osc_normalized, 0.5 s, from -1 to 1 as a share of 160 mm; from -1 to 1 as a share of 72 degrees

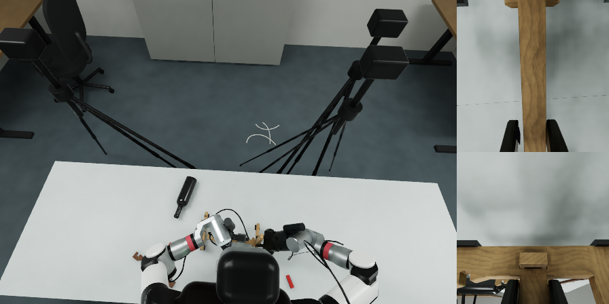R 305 -122 96, 4 45 -89, -100 7 -1, 28. L 312 25 76, -2 -39 -92, -100 5 0, 21. Camera 72 29 1395, 50 2 -87, 7 -100 1

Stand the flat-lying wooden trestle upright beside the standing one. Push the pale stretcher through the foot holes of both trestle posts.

[0.000, 0.044, 0.003, 0.000, 0.000, 0.000, 1.00, 0.000, 0.002, -0.001, 0.000, 0.000, 0.000, 1.00]
